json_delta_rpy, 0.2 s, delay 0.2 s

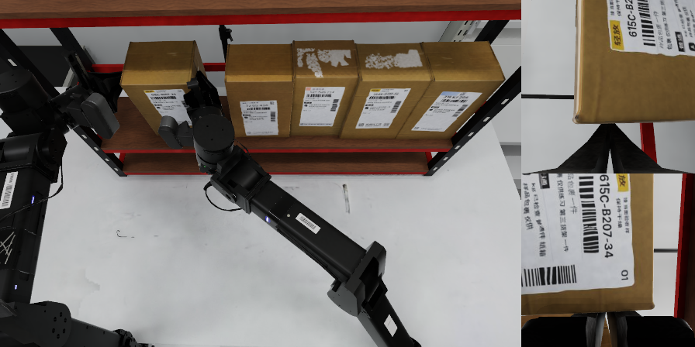R 499 121 346, 96 23 13, -13 0 99, 0. L 504 268 345, 80 -57 -17, -20 0 -98, 0. Camera 66 -15 795, 45 3 -89, 1 -100 -3

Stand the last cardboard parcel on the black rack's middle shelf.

{"right": {"position": {"x": 3.8, "y": -2.1, "z": -1.1}, "rotation": {"roll": 0.1, "pitch": 0.0, "yaw": -0.6}}, "left": {"position": {"x": 3.2, "y": 4.2, "z": -2.4}, "rotation": {"roll": 0.4, "pitch": 0.2, "yaw": 1.2}}}
